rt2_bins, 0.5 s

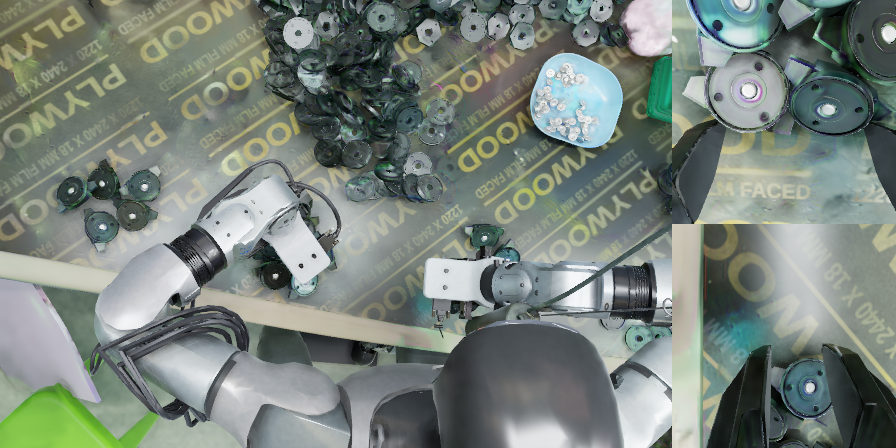R 147 -76 56, 0 33 -94, 100 -2 -1, 27. L 196 158 20, -11 -11 -99, -67 74 -1, 80. Camera 130 207 874, 10 -15 -98, 9 -98 16

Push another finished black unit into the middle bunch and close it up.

0 128 128 128 128 128 128 171 128 127 158 129 128 129 5
